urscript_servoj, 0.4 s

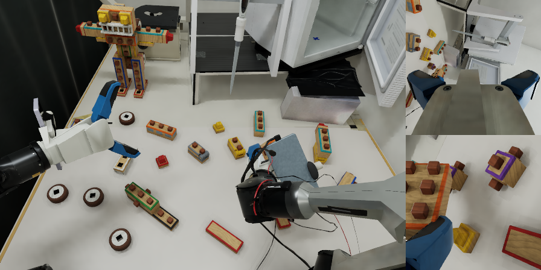R joints 56 78 -30 -65 63 -49, 312 -218 96, 76 -32 -57, -65 -43 -63, 59. L joints 15 65 -27 84 -61 -27, 313 109 252, 69 -72 -10, 29 15 94, 90. Camera -136 -16 705, 66 -5 -75, -3 -100 5
servoj([0.9738, 1.3573, -0.5246, -1.1335, 1.1072, -0.8510]) # right
rq_move(150) # right
servoj([0.2619, 1.1282, -0.4697, 1.4648, -1.0708, -0.4799]) # left
rq_move(95) # left

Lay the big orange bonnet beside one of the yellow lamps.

servoj([1.1062, 1.4310, -0.4501, -1.2424, 1.1318, -0.9564]) # right
rq_move(222) # right
rq_move(94) # left
